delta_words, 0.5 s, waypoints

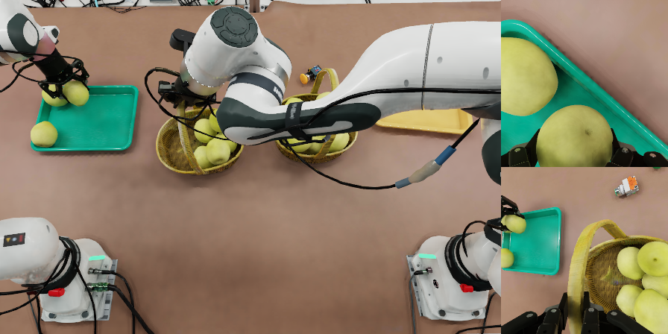R -181 660 415, -44 88 18, 90 44 6, 20. L -593 883 595, 10 98 -16, 74 4 68, 71. Camera 938, -1 94 35, 100 1 0

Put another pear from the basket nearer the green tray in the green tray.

R right 3 down 6 near 2 ccw 1 tipright 2 close 20 L left 11 up 9 near 1 tipleft 1 close 40
